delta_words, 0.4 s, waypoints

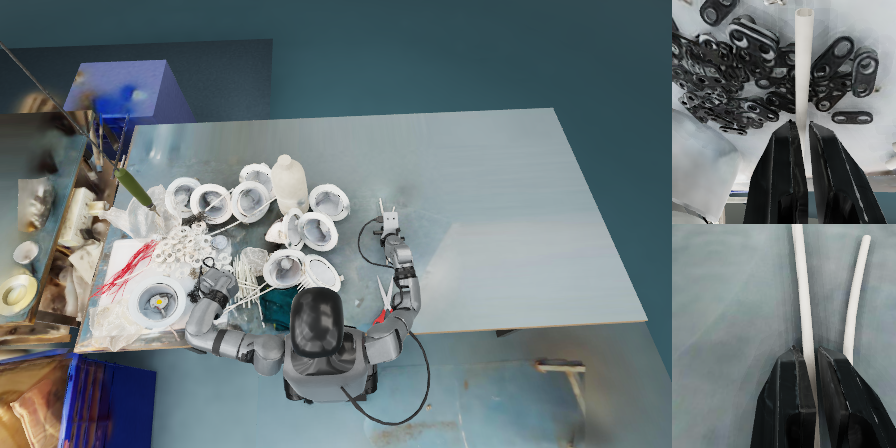R 173 1140 569, -5 67 74, 100 1 6, 9. L -417 1127 295, -38 92 -14, 80 25 -55, 6. Camera 1151, 0 89 46, 100 0 0

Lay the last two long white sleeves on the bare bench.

R up 11 near 1 open 15 L right 1 up 3 near 1 tipaway 0 close 6
